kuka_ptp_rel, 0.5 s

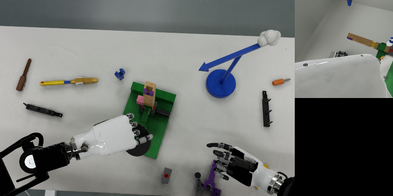R joints 2 -54 61 110 9 8 -25, 313 -153 162, 47 79 40, 45 17 -88, 42, tips -42 124 185, -41 182 195, -48 131 147, -67 136 137, -87 143 129. L joints -50 50 -18 -110 131 19 -8, 323 43 170, 12 -50 -86, 22 -83 51, 83, tips 16 87 193, 14 193 196, 28 130 154, 49 134 148, 71 139 144. Camera 195 9 956, 30 2 -96, 6 -100 0

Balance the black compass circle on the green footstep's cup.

R: PTP_REL {A1 9.16, A2 7.77, A3 -10.12, A4 -1.25, A5 18.42, A6 -11.49, A7 -7.27}
R: GRIP(49.9)
L: PTP_REL {A1 -0.62, A2 0.09, A3 0.71, A4 0.03, A5 -0.19, A6 0.19, A7 0.28}
L: GRIP(36.9)
